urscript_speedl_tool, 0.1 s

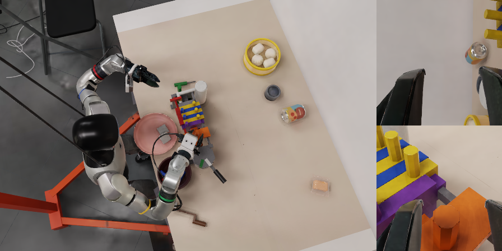R 35 1219 355, 43 35 83, 89 -2 -45, 35. L -124 1168 542, 88 9 -47, -16 98 -11, 31. Camera 1413, 0 95 30, 100 0 0

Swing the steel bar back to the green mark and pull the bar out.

speedl(in_tool([-0.013, 0.087, -0.142, -0.30, 0.48, -0.94]), a=5) # right
rq_move(134) # right
speedl(in_tool([0.000, 0.000, 0.000, 0.00, 0.00, 0.00]), a=5) # left
rq_move(162) # left
